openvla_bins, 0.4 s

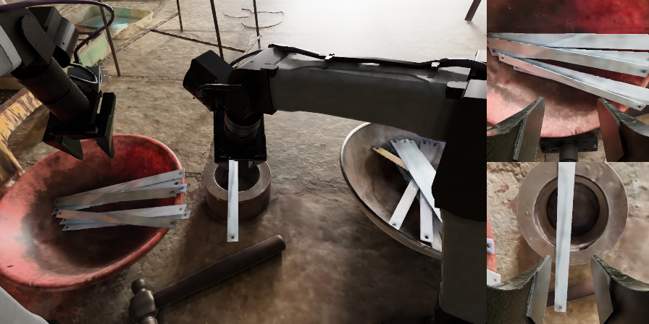R -11 0 586, -7 23 97, 100 -2 8, 44. L -291 -22 553, 3 43 90, 100 -4 -1, 58. Camera 576, -3 -70 -72

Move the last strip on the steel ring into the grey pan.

123 134 145 123 134 128 131 128 129 128 128 128 128 172
